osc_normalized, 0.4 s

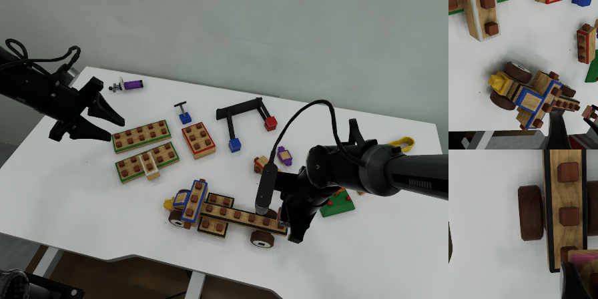R 257 -101 106, 2 18 -98, 100 -8 0, 30. L 312 263 226, 19 -62 -76, 47 -63 62, 38. Camera 21 -22 643, 56 12 -82, 21 -98 0

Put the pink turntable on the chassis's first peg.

[-0.034, 0.009, -0.052, 0.003, 0.006, 0.034, 1.00, 0.000, 0.000, 0.000, 0.000, 0.000, 0.000, 0.26]
